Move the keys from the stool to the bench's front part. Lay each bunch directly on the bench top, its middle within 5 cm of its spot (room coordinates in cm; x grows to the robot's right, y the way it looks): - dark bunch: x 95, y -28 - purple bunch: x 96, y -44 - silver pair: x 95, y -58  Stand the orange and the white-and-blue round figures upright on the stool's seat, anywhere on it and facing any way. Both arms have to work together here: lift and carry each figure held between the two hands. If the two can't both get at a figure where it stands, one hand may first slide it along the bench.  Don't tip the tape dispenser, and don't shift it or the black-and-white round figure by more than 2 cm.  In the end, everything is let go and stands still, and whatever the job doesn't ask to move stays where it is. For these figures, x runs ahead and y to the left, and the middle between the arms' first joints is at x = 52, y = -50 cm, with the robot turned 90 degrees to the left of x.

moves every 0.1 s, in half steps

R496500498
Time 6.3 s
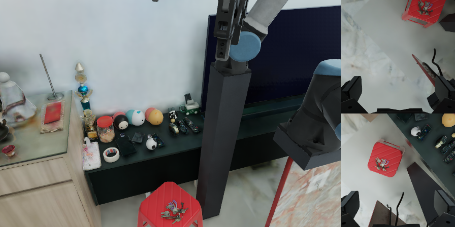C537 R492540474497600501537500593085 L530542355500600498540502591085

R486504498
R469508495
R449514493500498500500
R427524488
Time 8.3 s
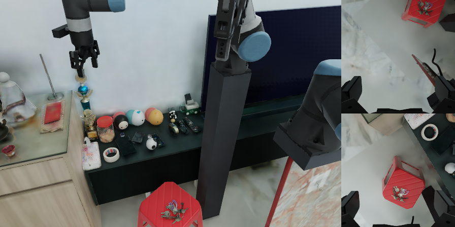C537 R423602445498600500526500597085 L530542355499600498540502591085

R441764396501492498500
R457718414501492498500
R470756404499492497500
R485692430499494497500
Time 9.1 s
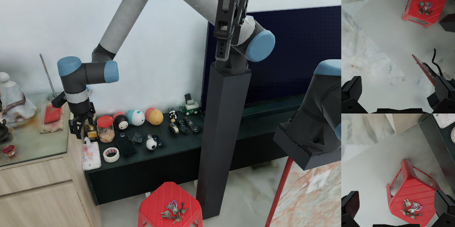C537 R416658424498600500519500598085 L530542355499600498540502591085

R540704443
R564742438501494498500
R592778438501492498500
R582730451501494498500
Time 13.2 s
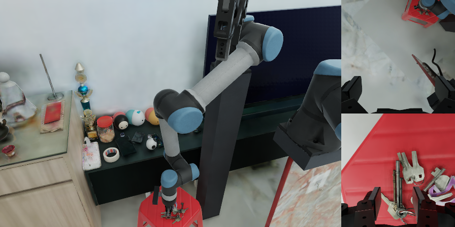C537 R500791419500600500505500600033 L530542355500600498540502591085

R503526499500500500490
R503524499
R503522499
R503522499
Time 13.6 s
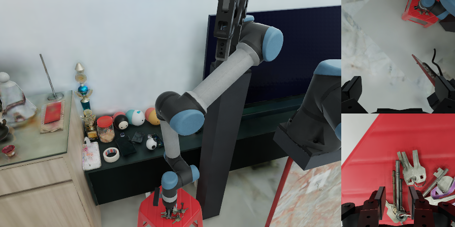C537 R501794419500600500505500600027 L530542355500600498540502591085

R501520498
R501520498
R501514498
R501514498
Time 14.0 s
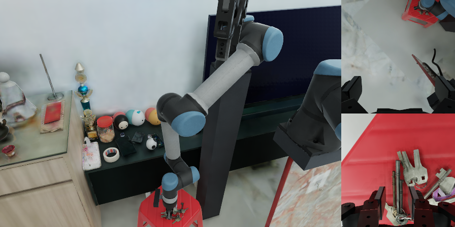C537 R501796419500600500505500600027 L530542355500600498540502591085

R501512498
R500512500
R500512500
R500512500
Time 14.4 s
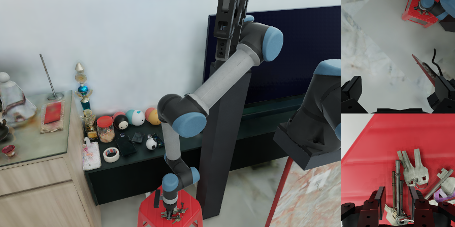C537 R501798419500600500505500600027 L530542355500600498540502591085

R500510500
R501510498
R501508498
R501508498
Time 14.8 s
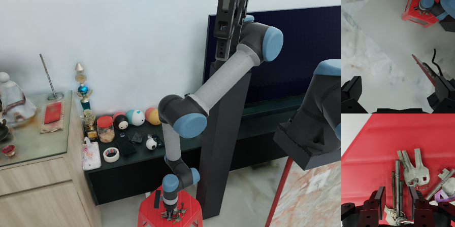C537 R501799419500600500505500600027 L530542355500600498540502591085

R498508499
R498508499
R498508499
R498508499
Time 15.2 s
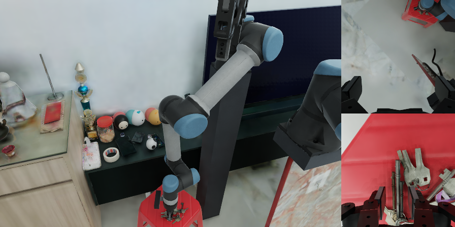C537 R502800419500600500505500600027 L530542355500600498540502591085

R498508499
R498508499
R498508499
R498506499
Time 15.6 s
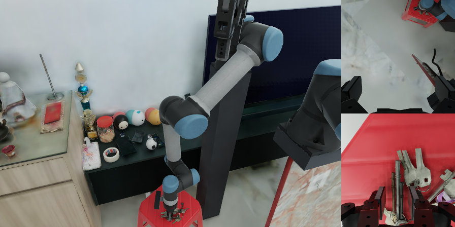C537 R502801419500600500505500600027 L530542355500600498540502591085

R498504499
hold
hold
hold
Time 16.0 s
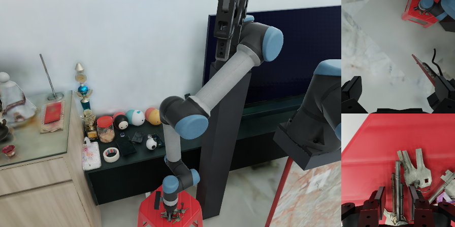C537 R501801419500600500505500600027 L530542355500600498540502591085

R498500499500500500473
R498500499500500500473
R500500500500500500473
hold
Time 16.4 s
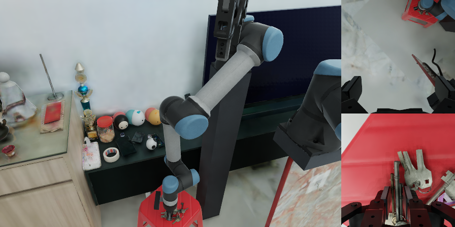C537 R501801419500600500505500600016 L530542355500600498540502591085

R500500500500500500484
R500496500500500500485
R500496500500500500485
R500496500500500500485
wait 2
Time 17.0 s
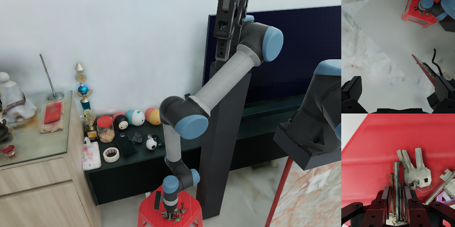C537 R502801419500600500505500600015 L530542355500600498540502591085

R496496498
R496498498
R496492498
R496488498
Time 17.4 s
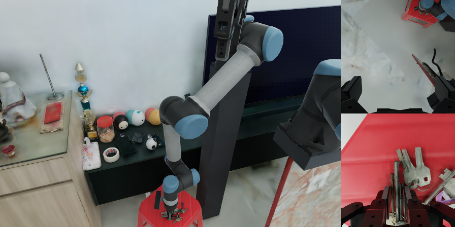C537 R502801419500600500505500600015 L530542355500600498540502591085

R496476498
R496468498
R493430512500504500490
R489394526498510499490
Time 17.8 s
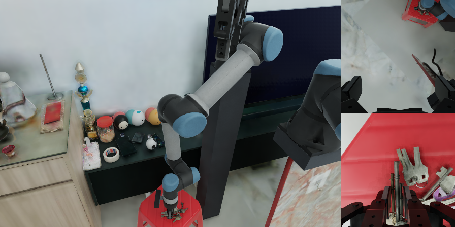C537 R502797419500600500506500600015 L530542355500600498540502591085

R481372553496520500490
R476360577494528499490
R469356596494536499490
R468358608494540499490
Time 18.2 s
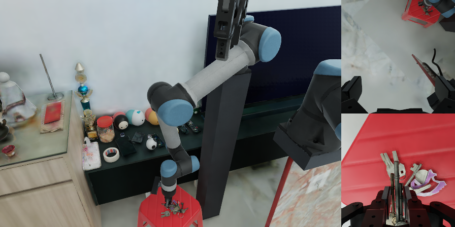C537 R499781427501600498516502599015 L530542355500600498540502591085

R474392585494532499490
R473392588494534499490
R473392593494534499490
R477414573496528498490
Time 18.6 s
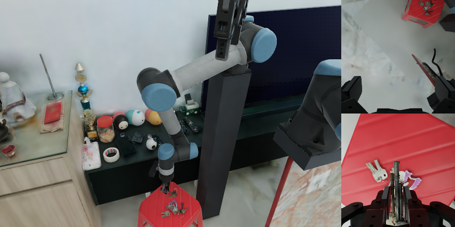C537 R496767438501600496530504595015 L530542355500600498540502591085

R484438552496520498490
R489464530498512499490
R494482515
R495492507
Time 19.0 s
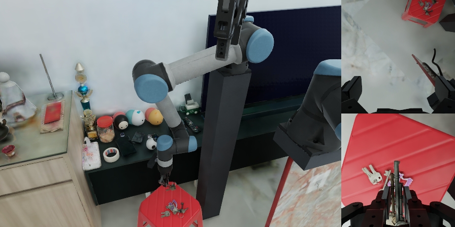C537 R495761443501600495536505593015 L530542355500600498540502591085

R497496503
hold
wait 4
R498502506500502500490
R491502525500510500490
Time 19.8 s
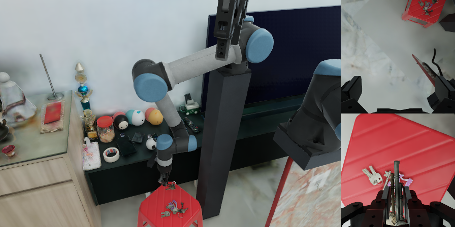C537 R494761444501600495537505593015 L530542355500600498540502591085

R481502555500522500490
R474502591502536501490
R470502629503550499490
R472502665503564499490
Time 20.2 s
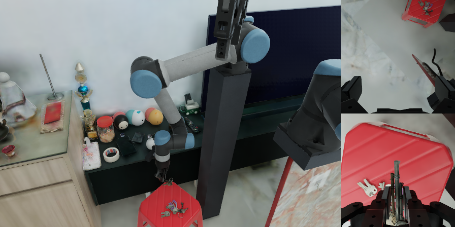C537 R490760453499600495549505587015 L530542355500600498540502591085

R479502694503578497490
R493502717503588497490
R511500731503596497490
R531498736503602497490
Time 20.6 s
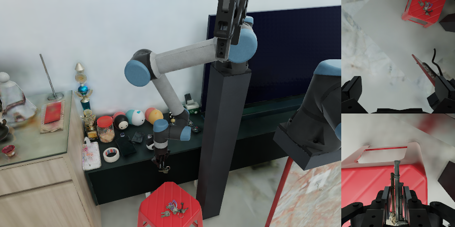C537 R487760479498600496576504565015 L530542355500600498540502591085

R551496734503604497490
R569494724502606494490
R584494709502604494490
R595492687502600494490
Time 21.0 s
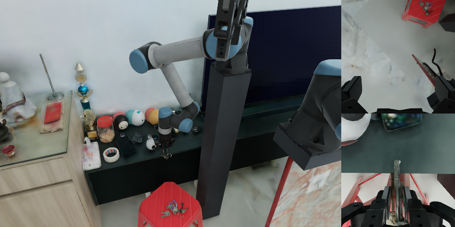C537 R493759507498600499596502526015 L530542355500600498540502591085

R601492664502594496490
R602492638502584496490
R595494609502574496490
R582494581499560497490
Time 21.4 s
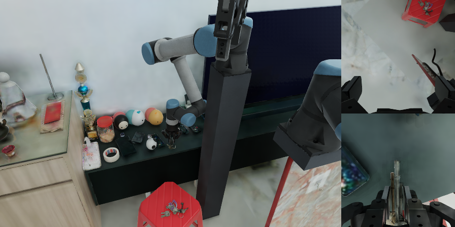C537 R504758525499600500600501490015 L530542355500600498540502591085

R564496554499544497490
R544498530499528497490
R527500514499516497490
R516502503499508497490
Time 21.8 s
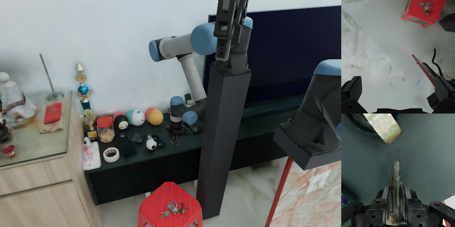C537 R509758531499600501597501476015 L530542355500600498540502591085

R512502498
R509502495
R508502492
R508502492
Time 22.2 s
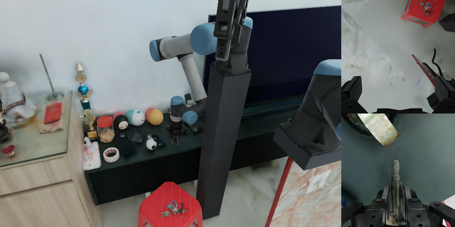C537 R510758531500600500597500475015 L530542355500600498540502591085

R505502493
R504502495
hold
hold
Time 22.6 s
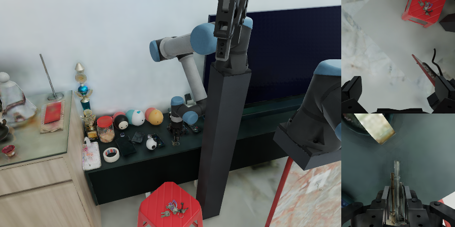C537 R511758531500600500597500475015 L530542355500600498540502591085

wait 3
R501510503
R505522504
R508534506
R508536508
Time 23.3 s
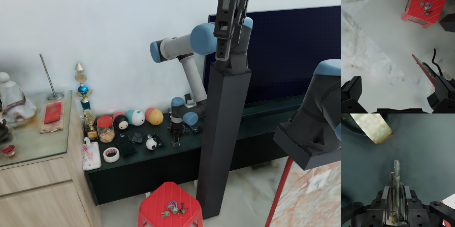C537 R511760531501600500597499475015 L530542355500600498540502591085

R506538507
R504538506
R502534505
R501530503
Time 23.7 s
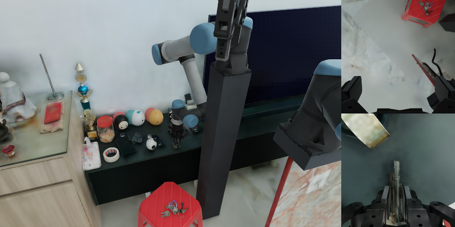C537 R512764531501600500597499475015 L530542355500600498540502591085

R499524502
R499518502
R499512502
R498508504
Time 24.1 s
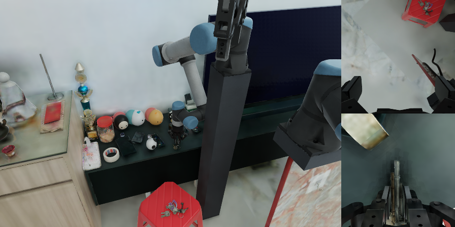C537 R512767531501600500597499475015 L530542355500600498540502591085

R498504504500500500514
R498504504500500500513
R497502501500500500513
R497500501502500501513
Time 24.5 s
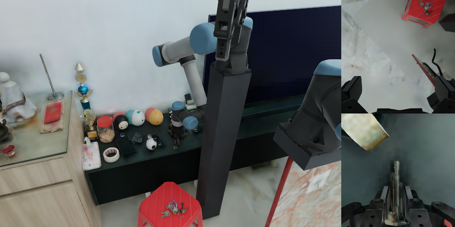C537 R512767531501600500597499475023 L530542355500600498540502591085

R500500500502500501510
hold
hold
hold
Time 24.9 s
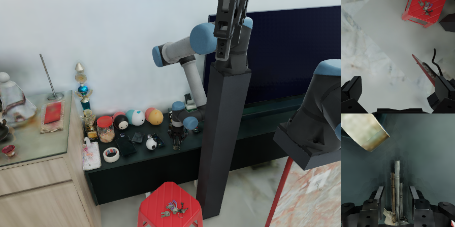C537 R512767531500600500597500475028 L530542355500600498540502591085

hold
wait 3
R500494500
R500488500
R500472500
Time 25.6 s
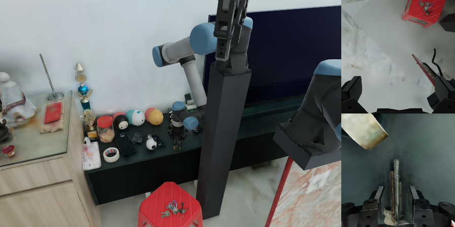C537 R512767531500600500597500475028 L530542355500600498540502591085

R497458501
R475422491501502498500
R451392481503506497500
R425372467506510496534
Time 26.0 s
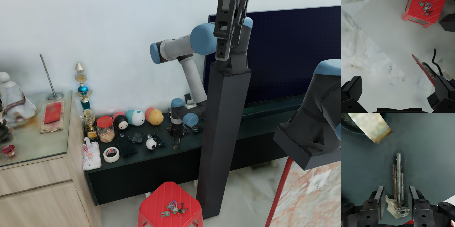C537 R510759530501600501596499474028 L530542355500600498540502591085

R407360458509512495534
R422390464509510495534
R415388459509512495534
R411384455509512493524
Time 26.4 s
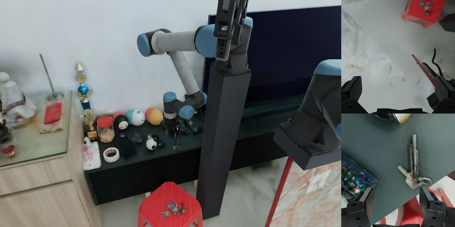C537 R500745525503600504595498469057 L530542355500600498540502591085

R428408465507510494510
R448432473504508495500
R470460485
R483478493
